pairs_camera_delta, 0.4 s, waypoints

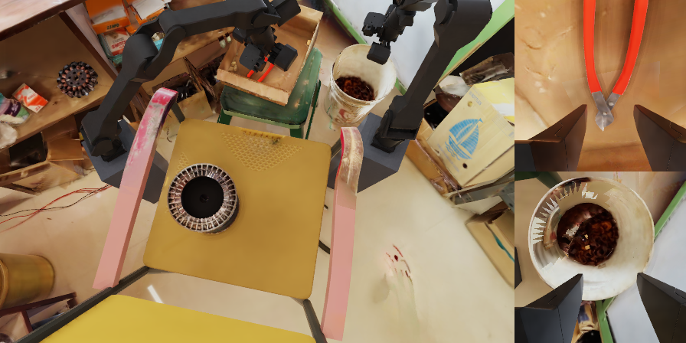R 408 -421 1006, 1 9 100, 42 -91 8, 45. L 33 -351 897, 17 1 99, -80 -58 14, 39. Camera 903, 0 -25 -97

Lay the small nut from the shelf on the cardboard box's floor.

R: position x=+1 y=+0 z=+0 rotation rx=+0.0 ry=+0.1 rz=+0.1 grip=+1 | L: position x=-38 y=-16 z=-32 rotation rx=-3.2 ry=-1.5 rz=-30.5 grip=-7
